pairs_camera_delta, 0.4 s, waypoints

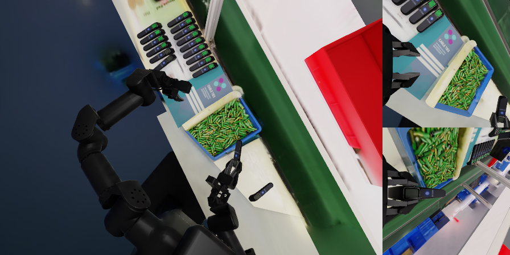R 218 174 1071, 50 -81 30, 70 18 -69, 33. L -45 -162 1085, 47 20 86, -31 95 -6, 39. Camera 1215, 0 -5 -100

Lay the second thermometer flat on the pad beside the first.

R: position x=+46 y=+58 z=+5 rotation rx=+1.3 ry=-18.3 rz=+18.9 grip=-33 | L: position x=-49 y=-56 z=+26 rotation rx=+4.3 ry=-0.8 rz=-17.9 grip=+1
